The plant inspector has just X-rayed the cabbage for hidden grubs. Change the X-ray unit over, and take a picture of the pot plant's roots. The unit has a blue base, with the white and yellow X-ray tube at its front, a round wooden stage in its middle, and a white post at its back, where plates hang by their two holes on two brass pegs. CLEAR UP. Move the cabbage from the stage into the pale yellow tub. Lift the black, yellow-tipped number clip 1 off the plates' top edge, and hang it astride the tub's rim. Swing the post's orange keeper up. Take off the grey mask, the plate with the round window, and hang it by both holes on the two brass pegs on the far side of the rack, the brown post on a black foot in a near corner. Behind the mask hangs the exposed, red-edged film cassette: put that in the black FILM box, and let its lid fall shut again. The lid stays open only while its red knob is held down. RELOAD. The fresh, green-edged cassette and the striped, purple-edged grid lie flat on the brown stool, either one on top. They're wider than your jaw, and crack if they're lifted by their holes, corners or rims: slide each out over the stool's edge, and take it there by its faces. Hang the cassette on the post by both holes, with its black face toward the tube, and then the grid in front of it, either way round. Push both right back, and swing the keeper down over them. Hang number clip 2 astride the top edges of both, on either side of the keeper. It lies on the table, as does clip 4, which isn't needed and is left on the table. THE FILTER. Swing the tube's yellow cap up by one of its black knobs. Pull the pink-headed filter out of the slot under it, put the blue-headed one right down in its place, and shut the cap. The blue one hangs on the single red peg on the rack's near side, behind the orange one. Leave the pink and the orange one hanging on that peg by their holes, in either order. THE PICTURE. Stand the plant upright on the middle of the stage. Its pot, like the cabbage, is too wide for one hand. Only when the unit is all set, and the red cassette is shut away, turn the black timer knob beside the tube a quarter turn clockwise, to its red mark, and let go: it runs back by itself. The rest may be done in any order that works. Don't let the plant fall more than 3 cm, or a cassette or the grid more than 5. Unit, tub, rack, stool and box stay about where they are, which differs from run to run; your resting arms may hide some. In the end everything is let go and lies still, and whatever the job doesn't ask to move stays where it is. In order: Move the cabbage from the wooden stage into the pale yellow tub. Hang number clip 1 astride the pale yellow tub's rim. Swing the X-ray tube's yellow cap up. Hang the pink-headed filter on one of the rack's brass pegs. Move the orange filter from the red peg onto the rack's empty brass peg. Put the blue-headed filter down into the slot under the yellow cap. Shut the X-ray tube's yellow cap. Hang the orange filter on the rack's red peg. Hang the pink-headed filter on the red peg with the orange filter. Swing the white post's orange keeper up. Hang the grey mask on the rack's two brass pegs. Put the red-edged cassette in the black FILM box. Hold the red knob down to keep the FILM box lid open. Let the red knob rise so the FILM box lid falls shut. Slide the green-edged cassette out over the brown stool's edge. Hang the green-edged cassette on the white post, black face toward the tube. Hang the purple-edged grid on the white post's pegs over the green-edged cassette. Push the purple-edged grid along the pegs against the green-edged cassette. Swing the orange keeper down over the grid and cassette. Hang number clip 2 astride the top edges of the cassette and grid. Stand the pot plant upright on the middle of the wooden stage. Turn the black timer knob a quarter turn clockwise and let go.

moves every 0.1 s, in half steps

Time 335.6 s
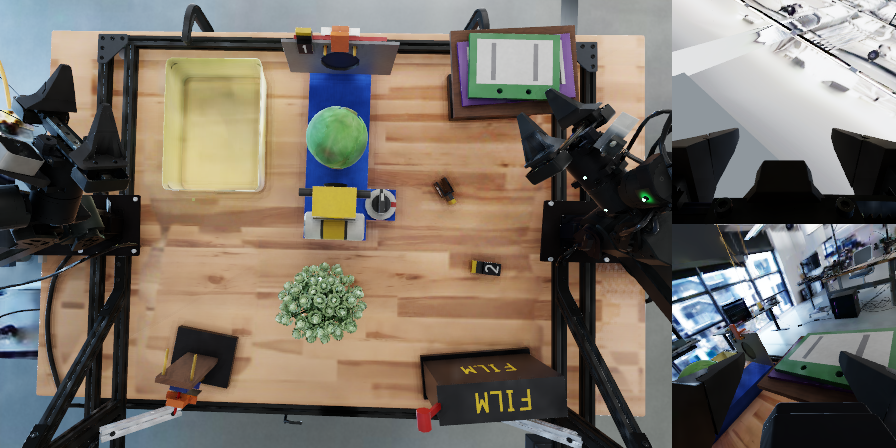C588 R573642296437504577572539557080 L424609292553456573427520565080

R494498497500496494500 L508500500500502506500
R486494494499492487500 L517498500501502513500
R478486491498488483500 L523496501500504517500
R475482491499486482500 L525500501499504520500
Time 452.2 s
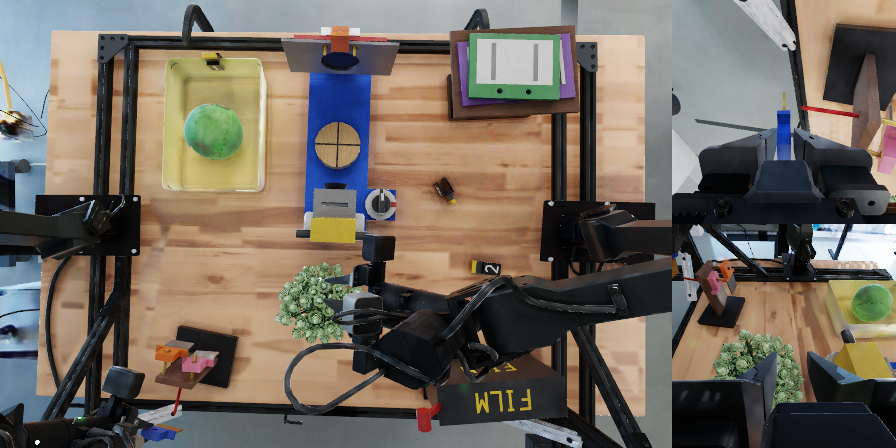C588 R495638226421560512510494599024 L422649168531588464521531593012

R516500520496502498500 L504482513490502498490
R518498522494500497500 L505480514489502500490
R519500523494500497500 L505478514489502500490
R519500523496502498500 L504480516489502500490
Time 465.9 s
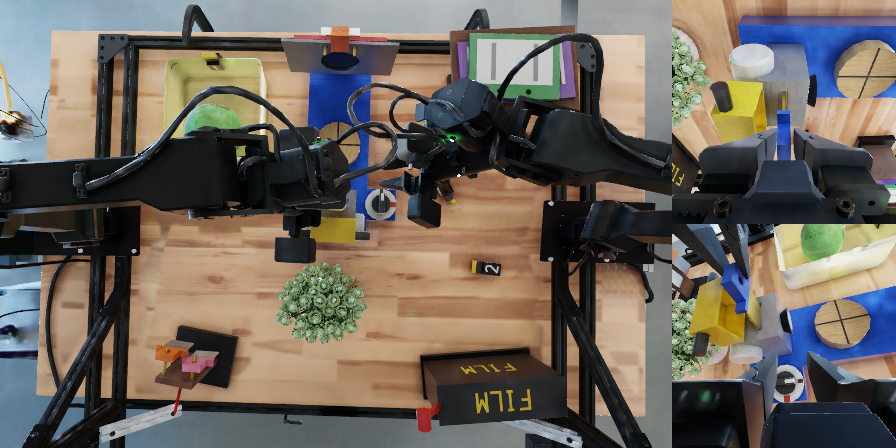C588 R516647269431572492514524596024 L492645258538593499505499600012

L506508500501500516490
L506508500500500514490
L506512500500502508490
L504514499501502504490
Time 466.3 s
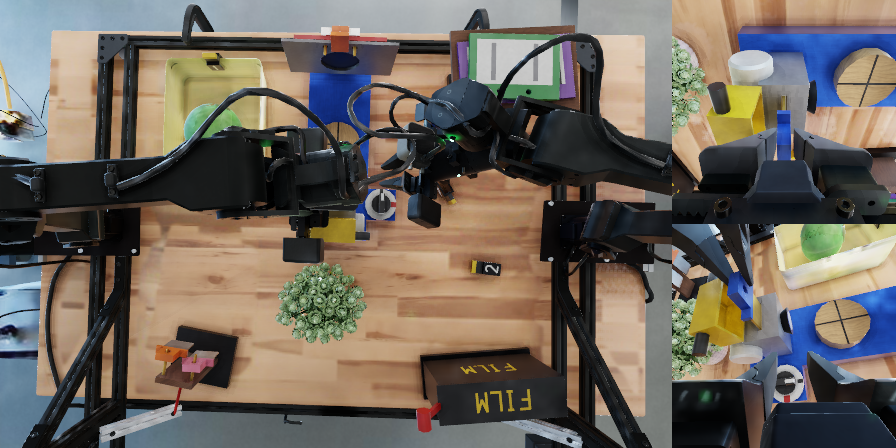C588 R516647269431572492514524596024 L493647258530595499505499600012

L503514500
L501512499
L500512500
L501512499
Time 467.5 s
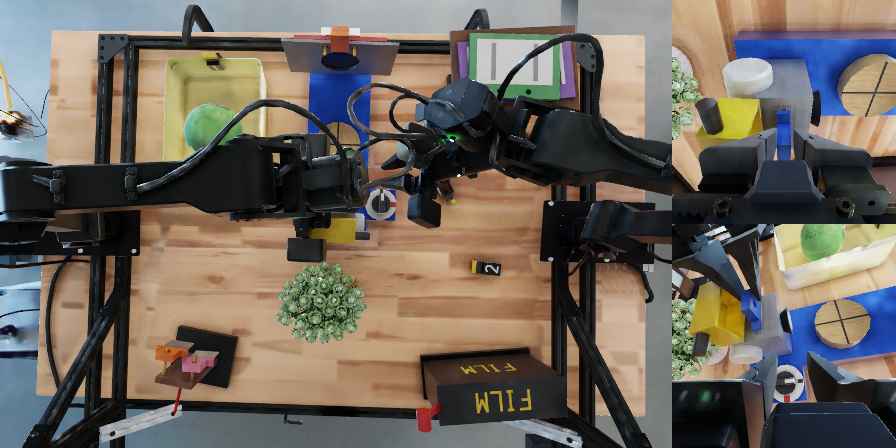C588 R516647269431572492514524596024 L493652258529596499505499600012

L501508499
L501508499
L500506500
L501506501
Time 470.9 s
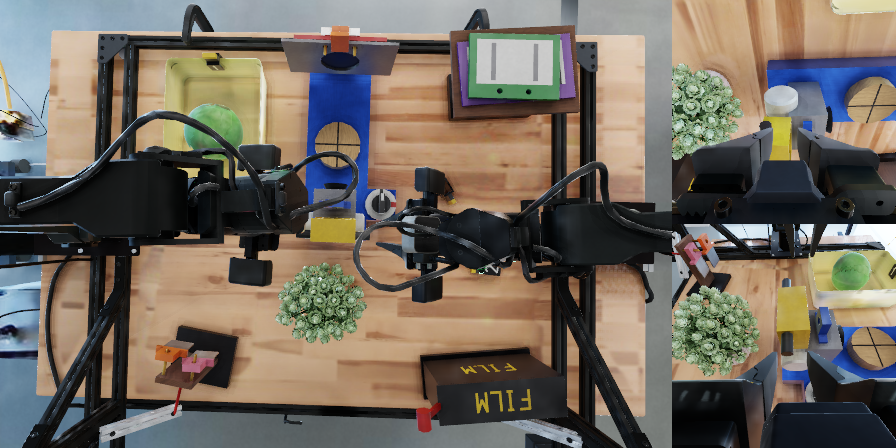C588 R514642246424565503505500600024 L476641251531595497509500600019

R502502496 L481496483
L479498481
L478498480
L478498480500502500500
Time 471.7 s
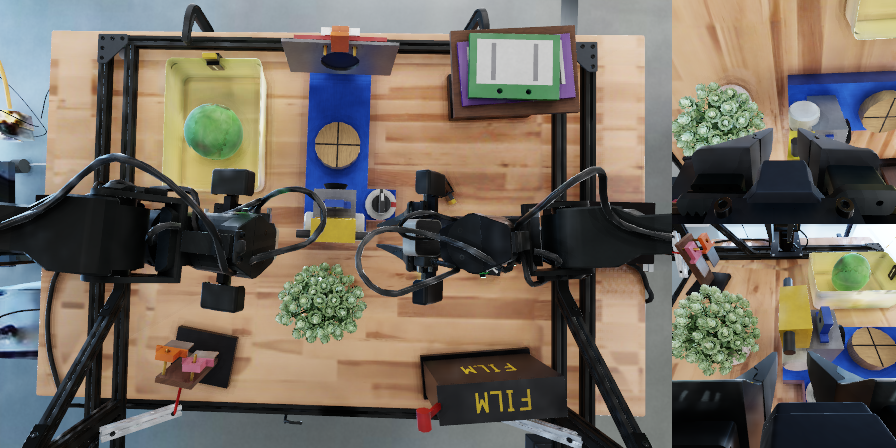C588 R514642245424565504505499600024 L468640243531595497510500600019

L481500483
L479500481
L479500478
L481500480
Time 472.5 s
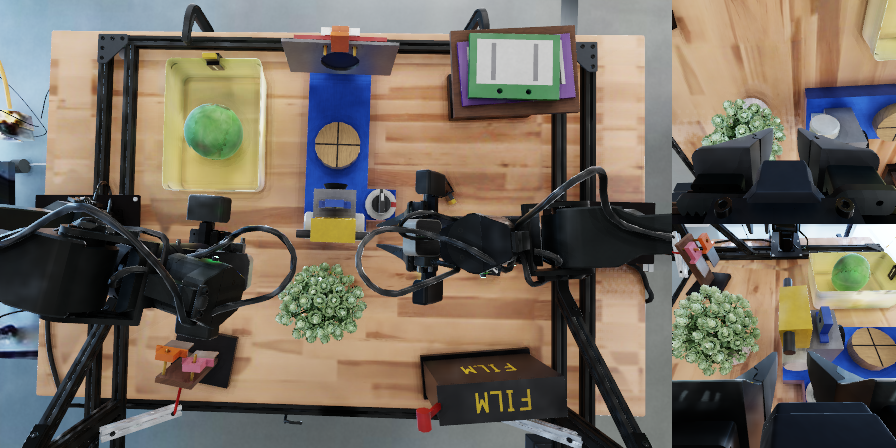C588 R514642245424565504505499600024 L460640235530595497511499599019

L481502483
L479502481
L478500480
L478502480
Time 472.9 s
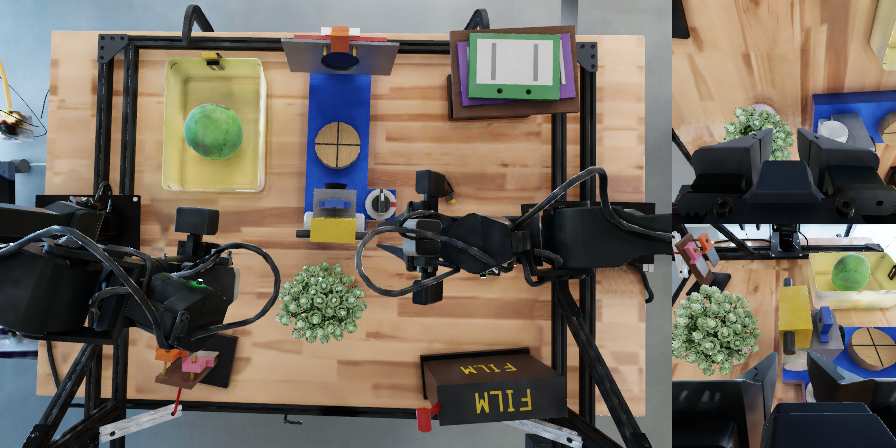C588 R514642245424565504505499600024 L456641231530595498511499599019

L478504480
L478502480
L478502480
L479502484
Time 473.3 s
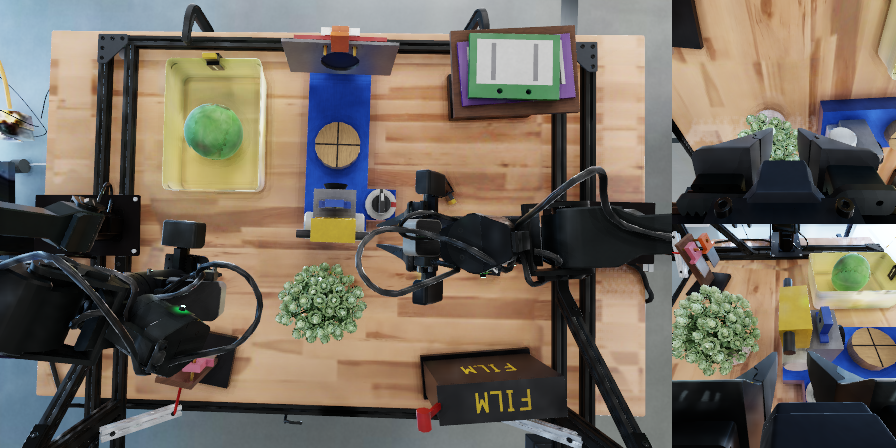C588 R514642245424565504505499600024 L452641227530595498511499599019

L479504484501502499500
L479502481
L478504480
L479502481
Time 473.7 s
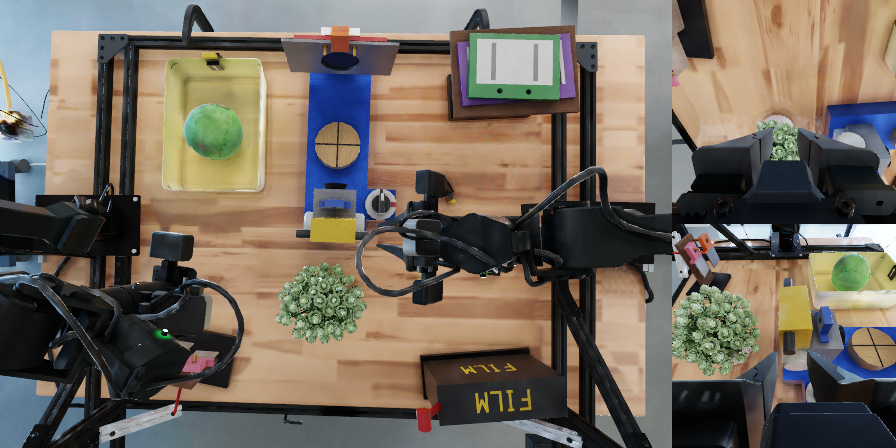C588 R514642245424565504505499600024 L448642223531595498512498599019

L476504481
L476504481
L476504481
L481502483499502499500
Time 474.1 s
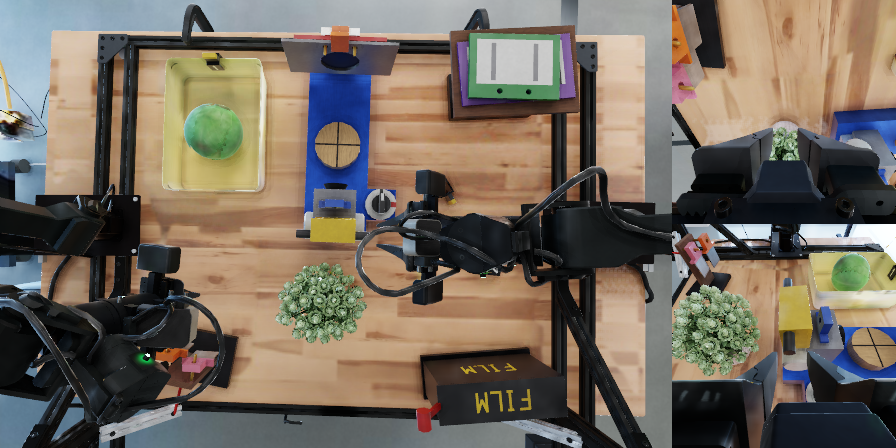C588 R514642245424565504505499600024 L443643219532595498512498599019

L481504483
L481504483
L479504481
L479504481
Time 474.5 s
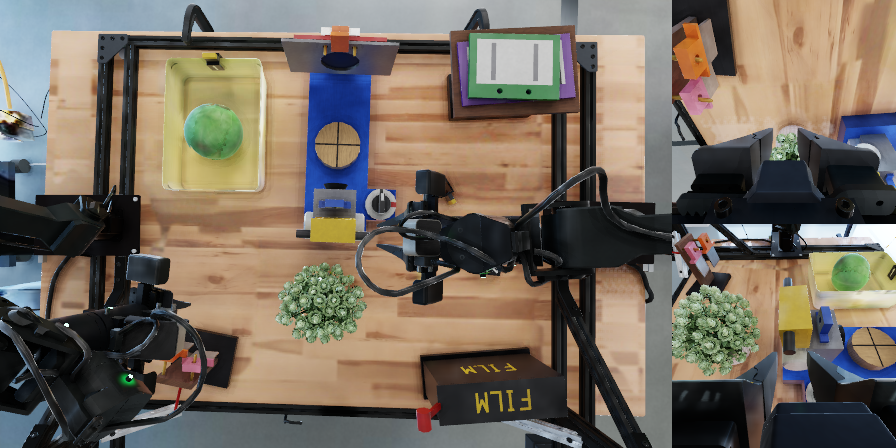C588 R514642245424565504505499600024 L439644215532595498513498599019

L476504481
L476504481500502500500
L476504481
L479504484
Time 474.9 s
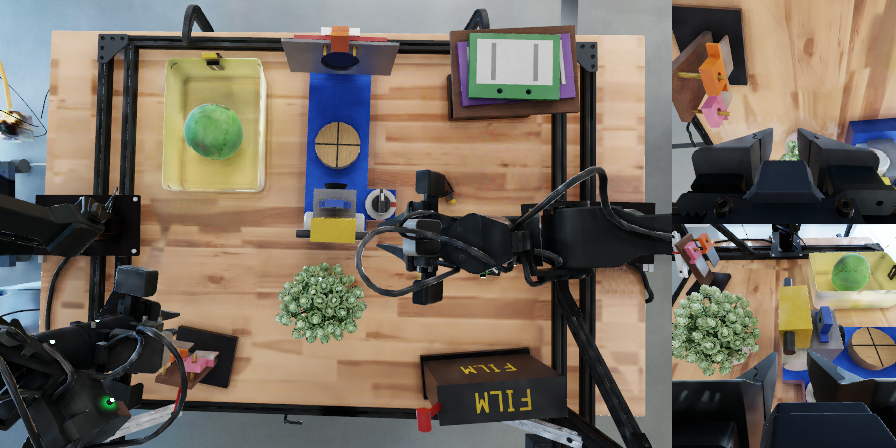C588 R514642245424565504505499600024 L435644211532595497514498599019

L481504483499502499500
L481506483
L478506480
L479504478499502501500
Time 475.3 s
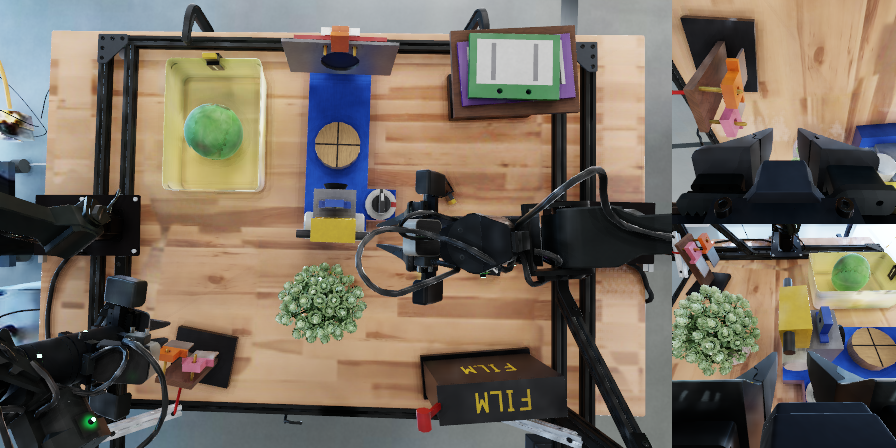C588 R514642245424565504505499600024 L430645207533594497515498599019

L479506481
L482504484
L482504484
L485504484500502500500
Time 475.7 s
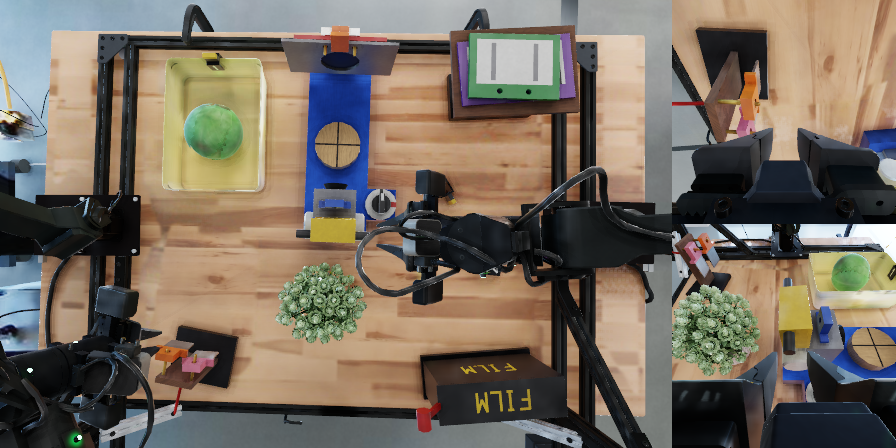C588 R514642245424565504505499600024 L427646204532595496516499599019

L492502491
L490502493
L492504491
L489504488501500501500
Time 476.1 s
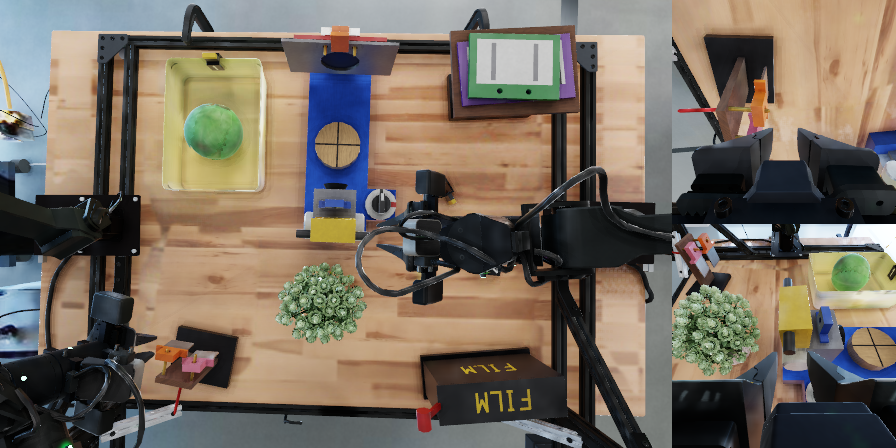C588 R514642245424565504505499600024 L425647202532595496517498598019

L490504490
L493502490499502501500
L492502491
L493502493
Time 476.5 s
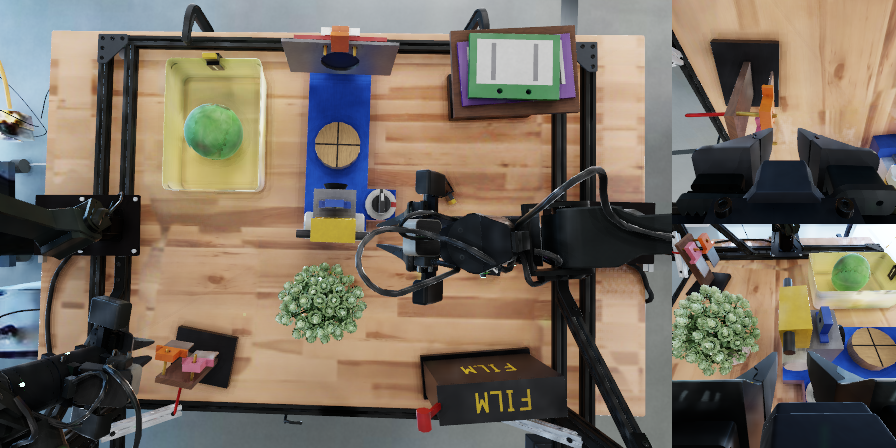C588 R514642245424565504505499600024 L423648200532595495518499598019

L493502493
L494500494
L494500494
L496502496501500501500
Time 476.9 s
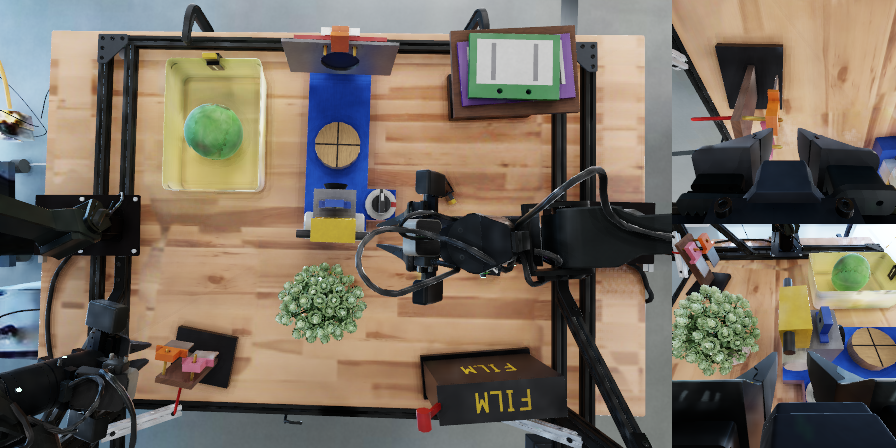C588 R514642245424565504505499600024 L422648199531595495518499598019

L496500496
L496500496
L496500493
L496502493501502501500
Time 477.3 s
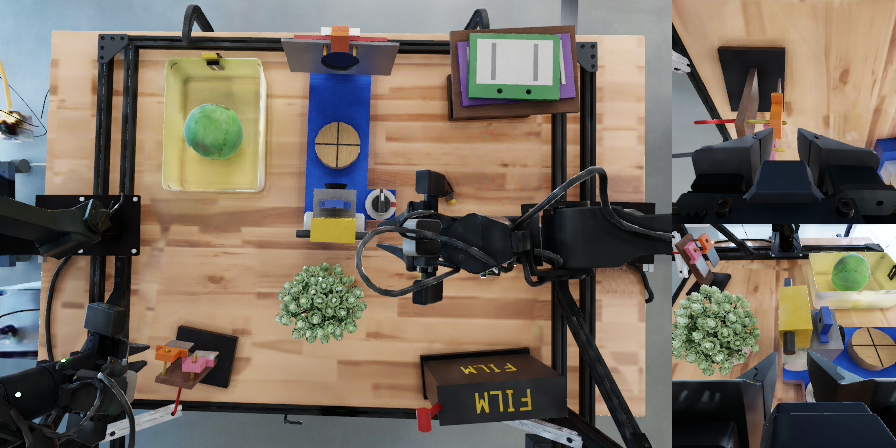C588 R514642245424565504505499600024 L421648198531595496518498598019

L496502493
L494500494
L494500494
L496500496
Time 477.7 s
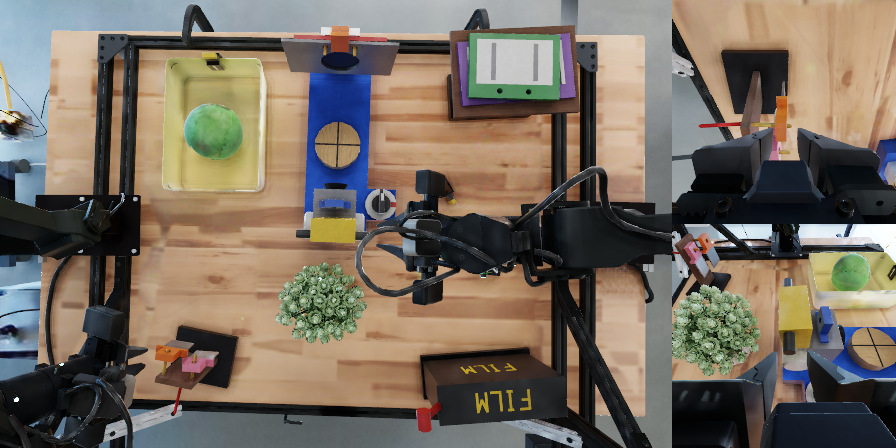C588 R514642245424565504505499600024 L420649197530595496519498598019

hold
hold
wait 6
R489508500
R480518499
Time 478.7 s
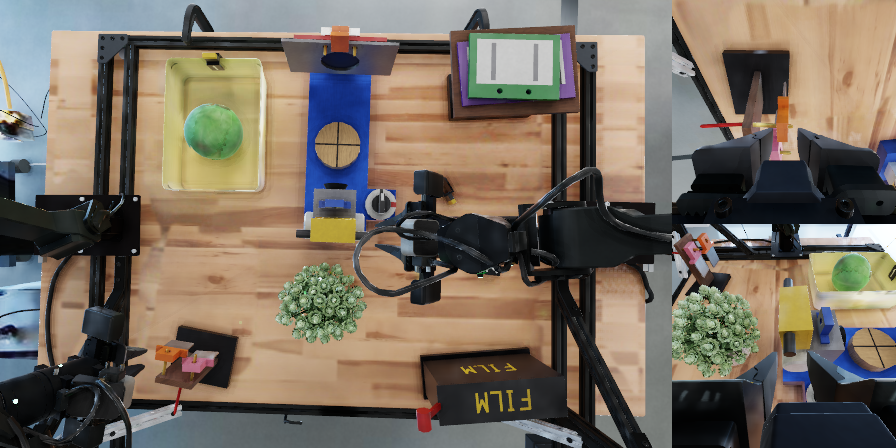C588 R513643245424565504505499600024 L420649197530595496519498598019

R477518499
R484514498
R487512498
R490510501
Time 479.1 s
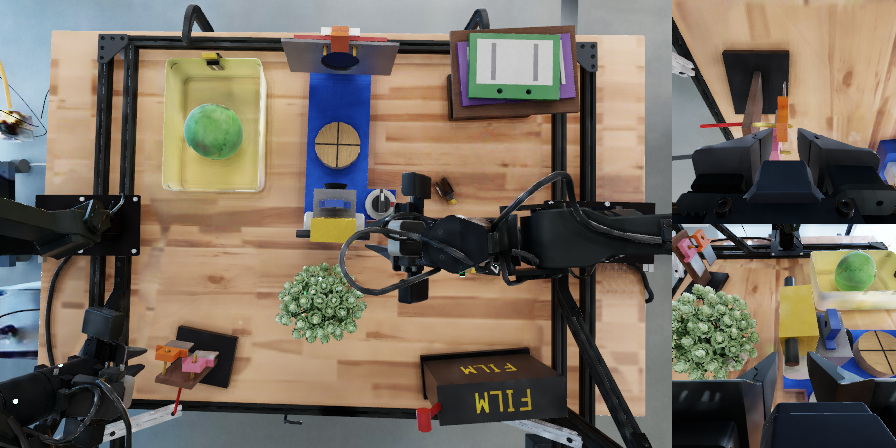C588 R510646245424565504505499600024 L420649197530595496519498598019

R490510501
R492508500
R493508501
R492508500
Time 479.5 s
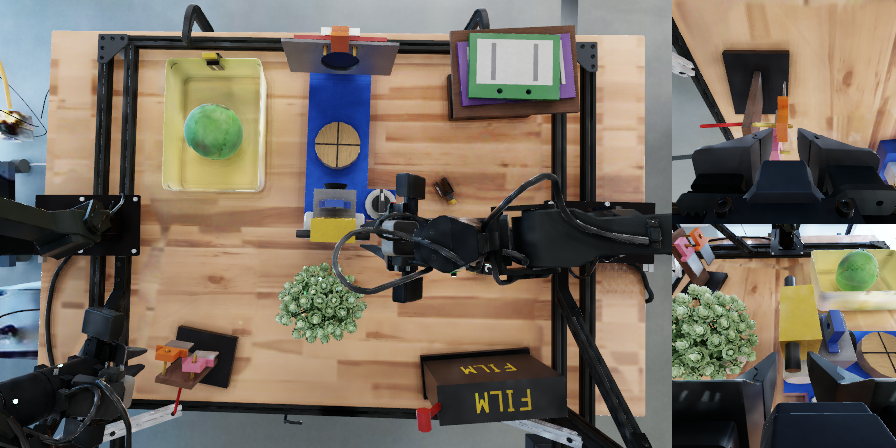C588 R508647245424565504505499600024 L420649197530595496519498598019

R492506500
R497504500497500500495
R500502500497500500495
R501504501500500500490
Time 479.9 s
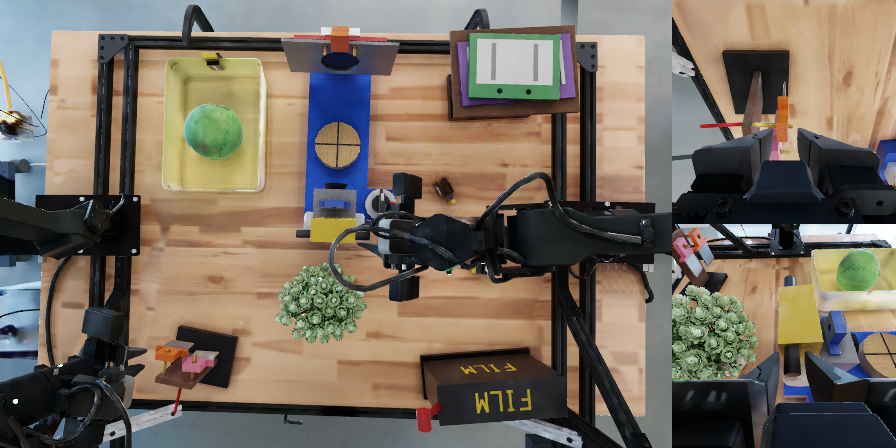C588 R507648245424565504505500600019 L420649197530595496519498598019

R501502501500500500490
R501504499501500499492
R500500500
hold
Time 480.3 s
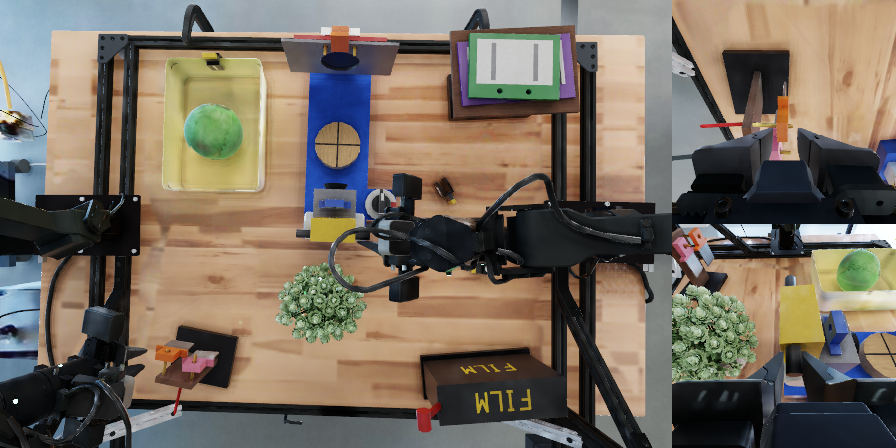C588 R507648245424565504505500600013 L420649197530595496519498598019

hold
R500502500500500500506
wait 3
R501494516
R503486530
R502486540
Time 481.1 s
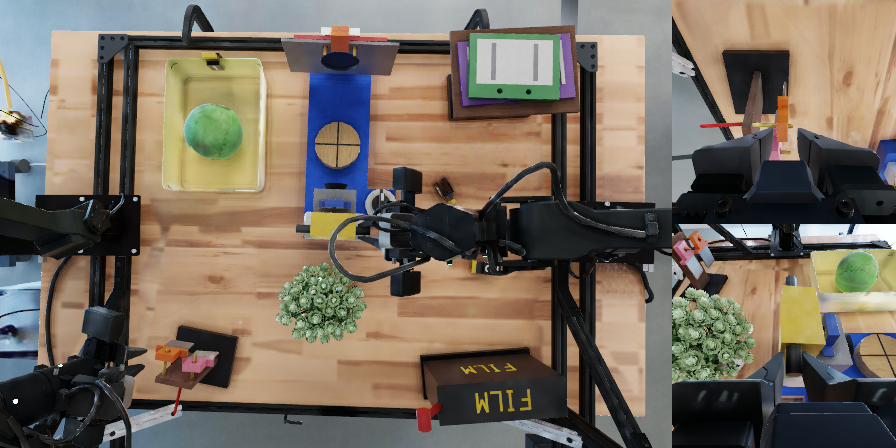C588 R507646248424565502504501600014 L420649197530595496519498598019

R502492542
R503502544
R502508542
R502510526
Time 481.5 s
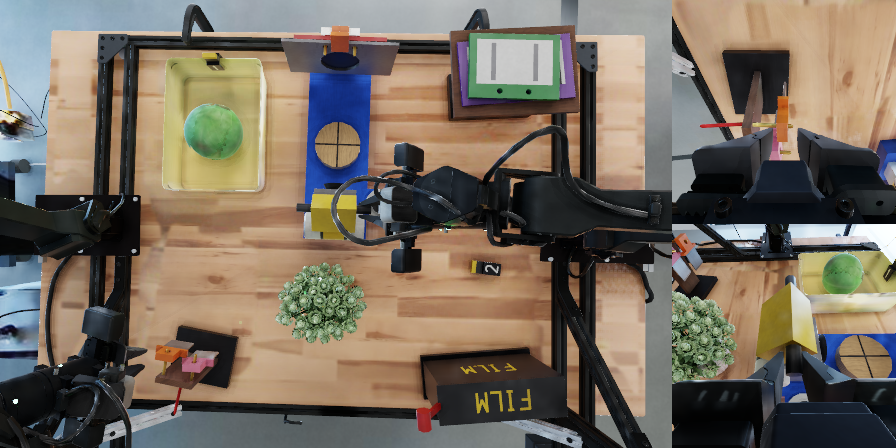C588 R508646256423564503504501600013 L420649197530595496519498598019

R502512520
R502516523
R501518524
R501512516
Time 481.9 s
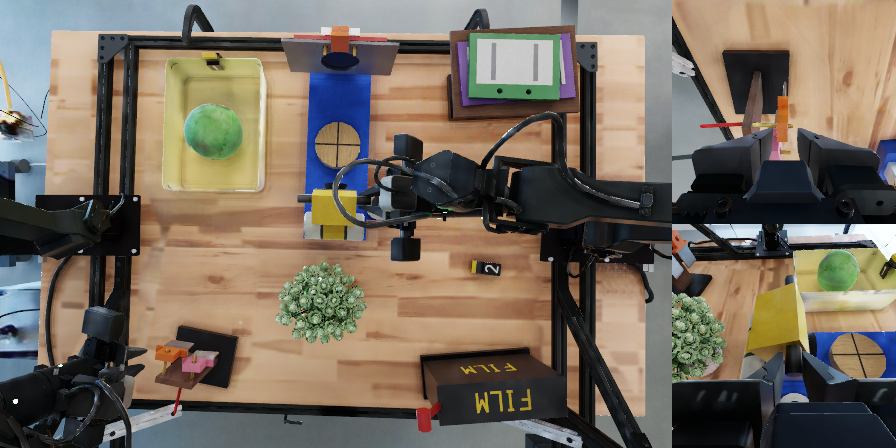C588 R508648259423564503505501600014 L420649197530595496519498598019

R501512510
R503514509
R501512507
R501514507
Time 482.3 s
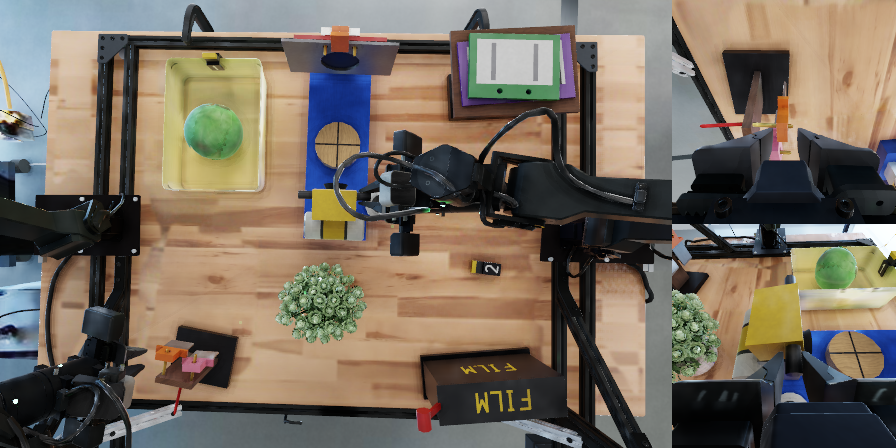C588 R508650261423564503505501600014 L420649197530595496519498598019

R501512507
R501510507
R501510507
R501508504500498497514
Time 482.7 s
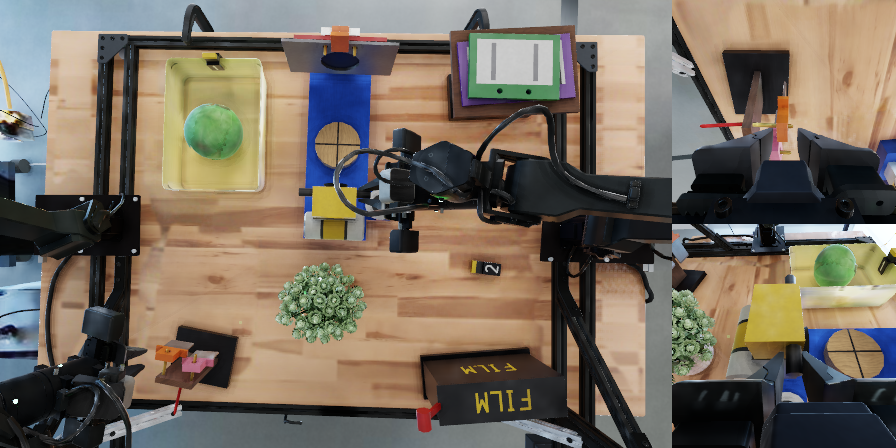C588 R508651262423564503505501600014 L420649197530595496519498598019

R501504501501498499512
R501502501500500500508
hold
hold
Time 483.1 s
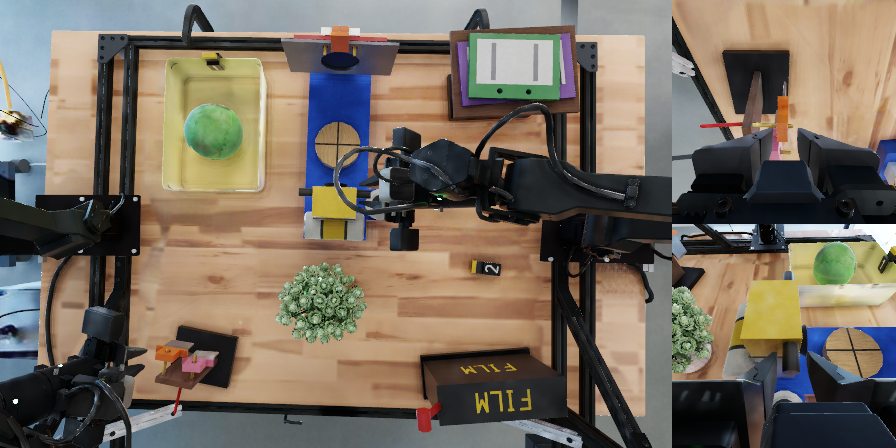C588 R508652262424565503504500600024 L420649197530595496519498598019

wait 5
R520484498
R541466491
R529458470507498502500
R510462446514498503500
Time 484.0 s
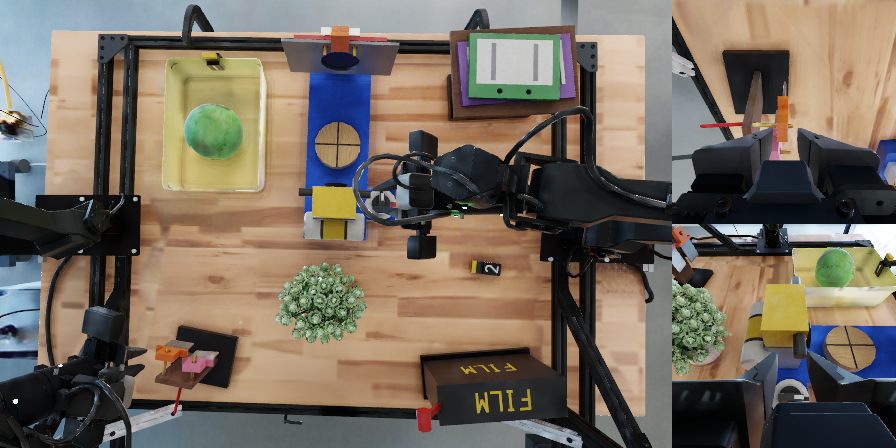C588 R513646258423564504503498600024 L420649197530595496519498598019

R499468446514498503500
R483472450516498502500
R467474448518498502500
R460474444520498503500
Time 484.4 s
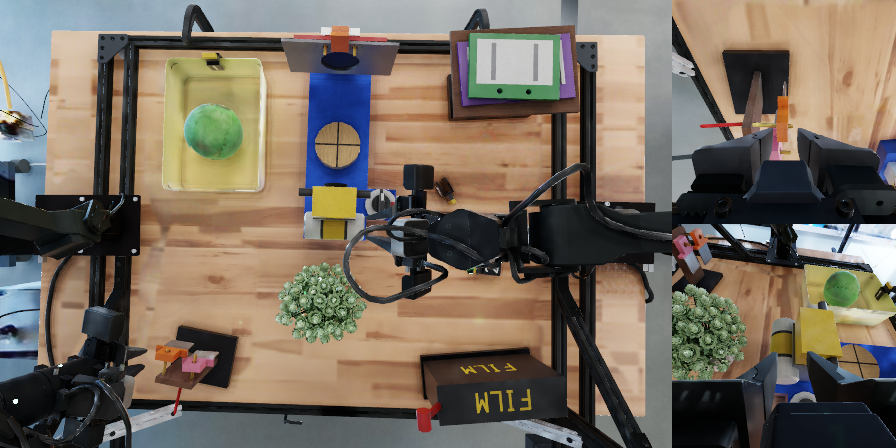C588 R509640247422562510501485599024 L420649197530595496519498598019

R475484465511500503500
R470490468510500502500
R456492459514498500500
R448488448518498502500
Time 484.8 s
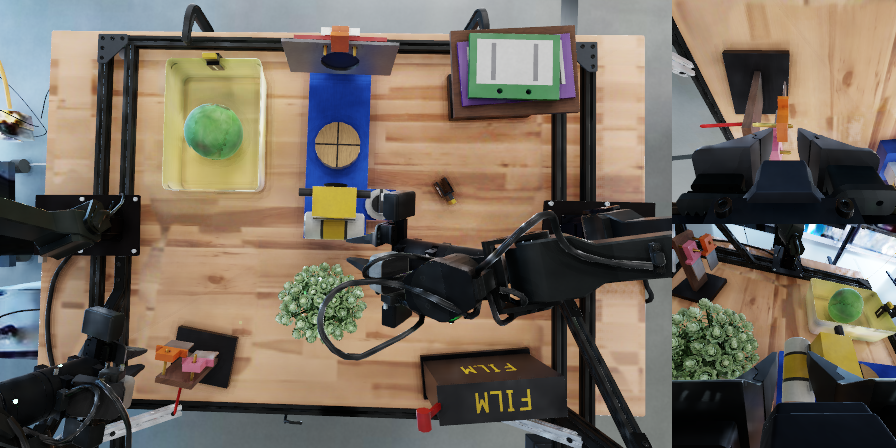C588 R501638239421560515500477597024 L420649197530595496519498598019

R467492468510498502500
R465496469510498502500
R453500462513498502500
R443498449516498502500
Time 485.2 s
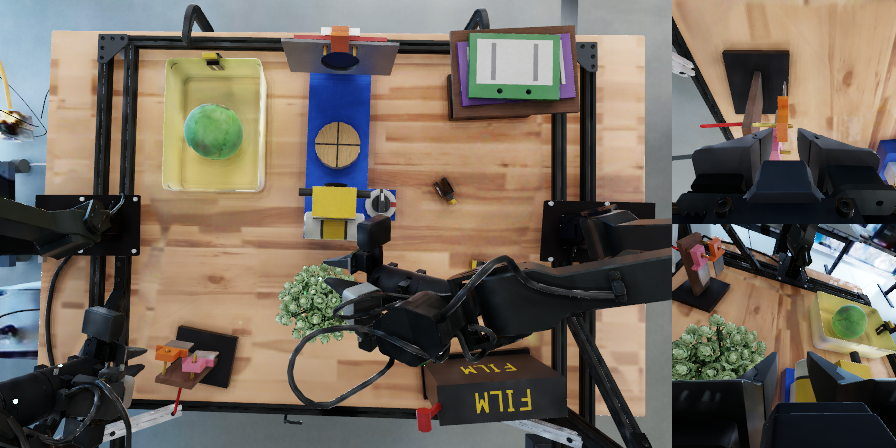C588 R493638231420558518499468595024 L420649197530595496519498598019

R464500468508500500500
R464502468508498500500
R456506462513498502500
R445508450516496502500
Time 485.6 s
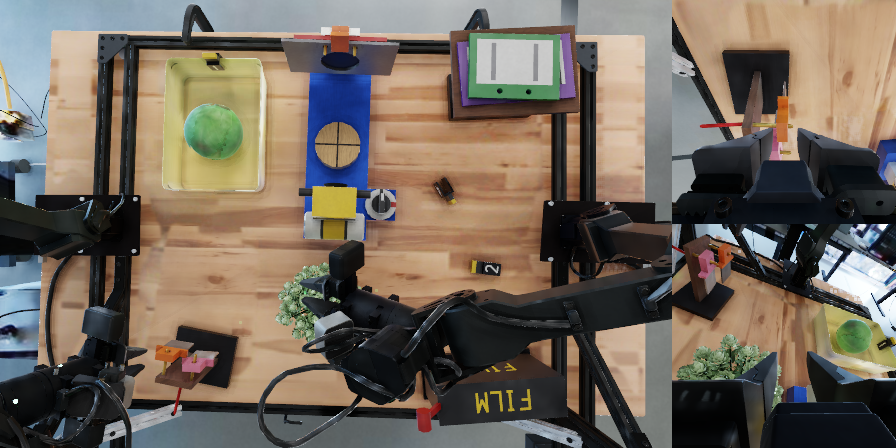C588 R484639224420556521497461592024 L420649197530595496519498598019

R465504469510498502500
R464506471507498502500
R454512463510498502500
R443514452513498502500
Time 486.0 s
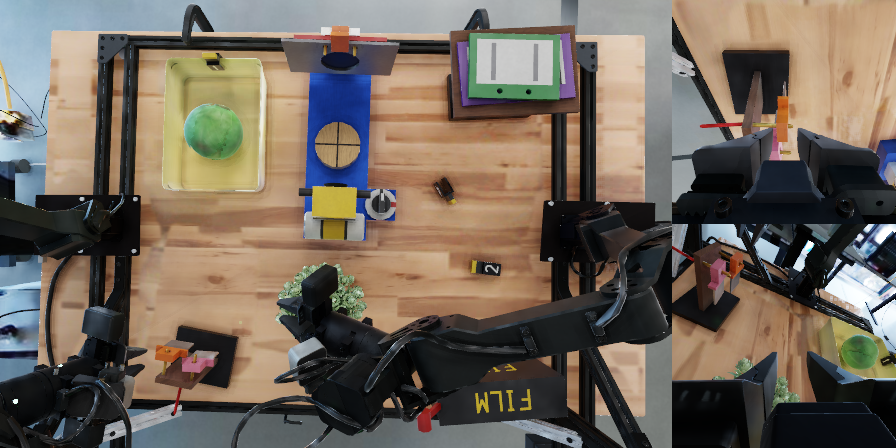C588 R475641217419553524496455589024 L420649197530595496519498598019

R464508471507498502500
R464510474507498502500
R457514469508498503500
R453514465511496503500
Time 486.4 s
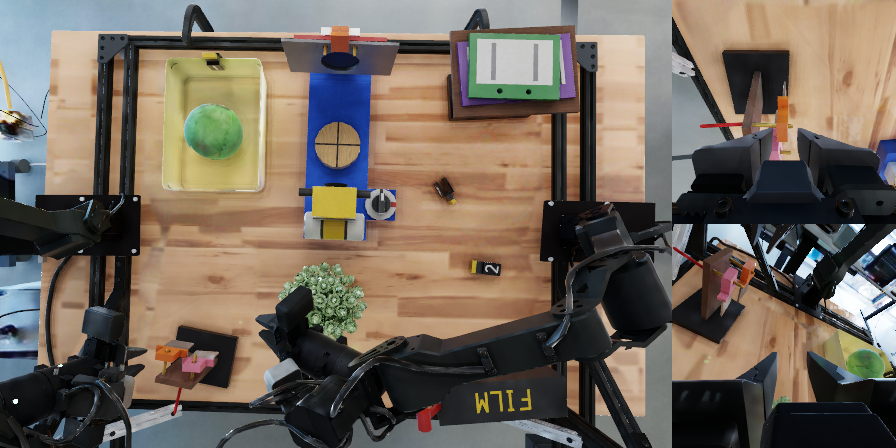C588 R467644210418551525495450586024 L420649197530595496519498598019

R465512475507496502500
R469506482504498502500
R473506487504498502500
R476508487
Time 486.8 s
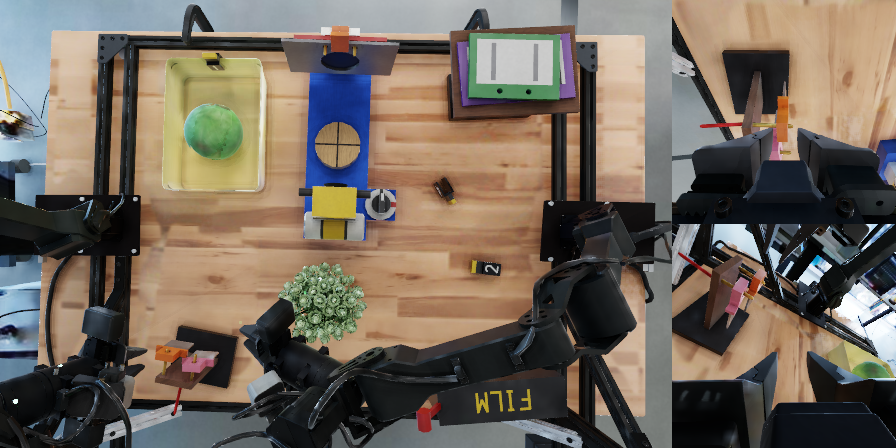C588 R461646207417549525494447584024 L420649197530595496519498598019

R480506488504498502500
R483504491
R490504496
R493502496
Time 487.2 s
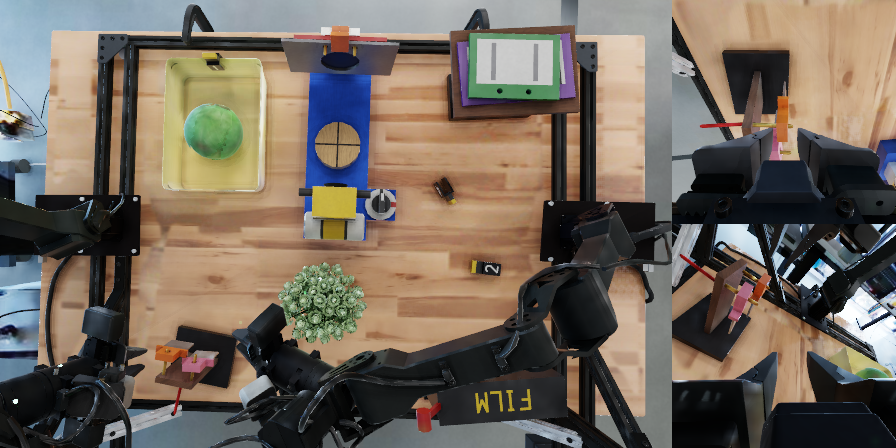C588 R459647205416548525494445583024 L420649197530595496519498598019

R492502497503500500500
R490504496
R490502496
R492502497501498501500
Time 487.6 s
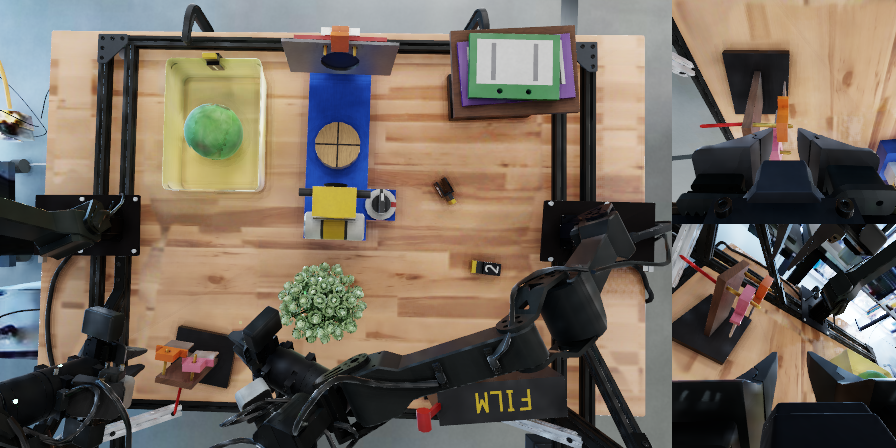C588 R457648204416548526494444583024 L420649197530595496519498598019

R493502498
R496502501
hold
hold
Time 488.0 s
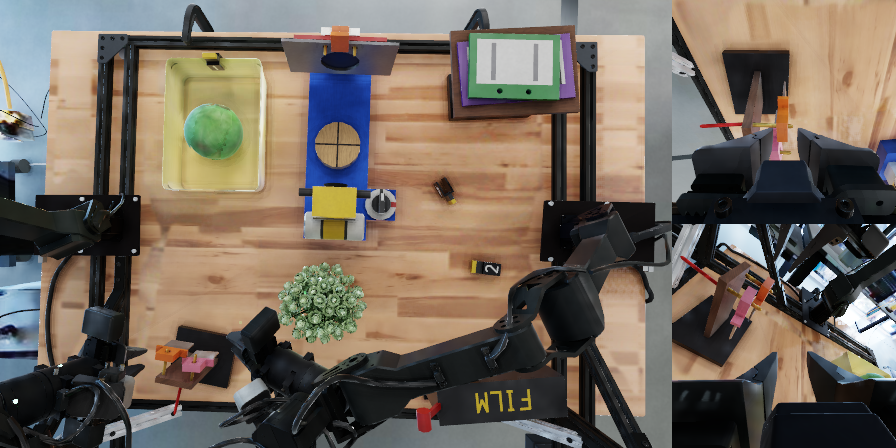C588 R456648204416547525493444582024 L420649197530595496519498598019

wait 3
L504508499499498501500
L504514496
L504518499500496503500
L504516499
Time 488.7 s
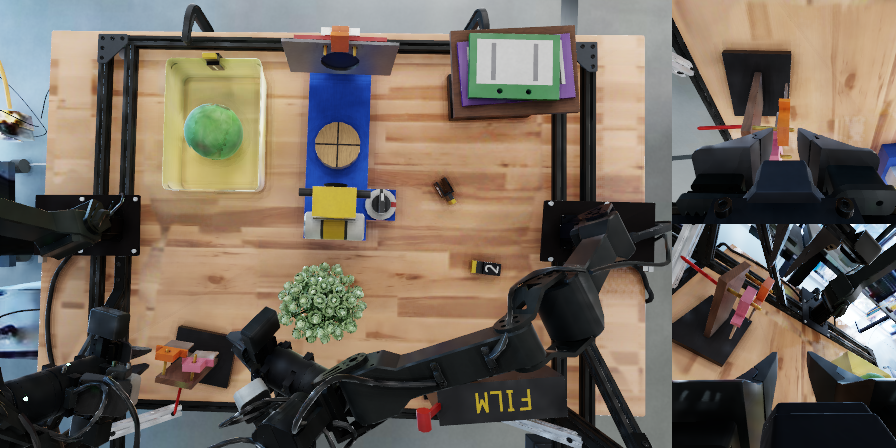C588 R456648204416547525493444582024 L421651196530595496517498598019

L504516499501496501500
L501510499
L500510500
L501510499
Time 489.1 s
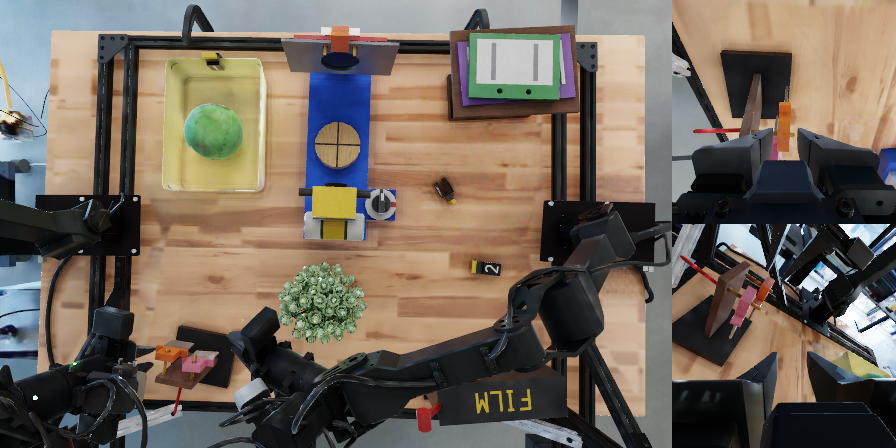C588 R456648204416547525493444582024 L421653196529596497516498599019

L503512500
L504510499
L503510500
L503508500
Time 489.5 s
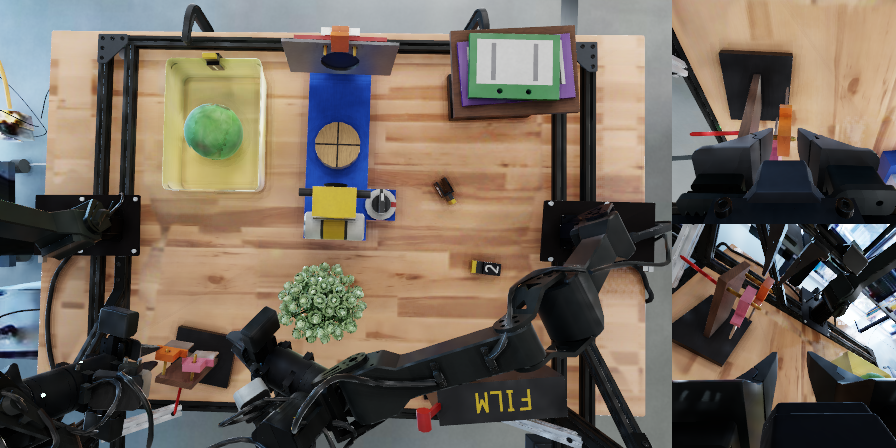C588 R456648204416547525493444582024 L422655196529596497515498599019

L501508501
L503506500
L501508499
L501508499
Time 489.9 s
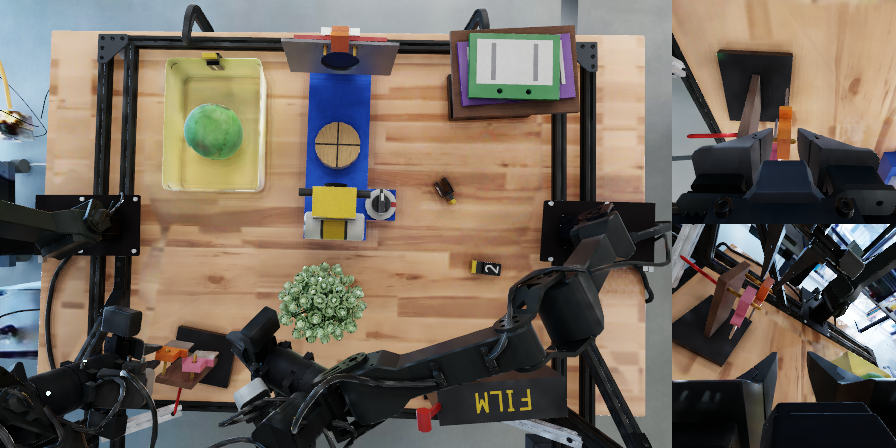C588 R456648204416547525493444582024 L423656196529596497515498599019

L500508500
L501508501
L503508500
L503510500
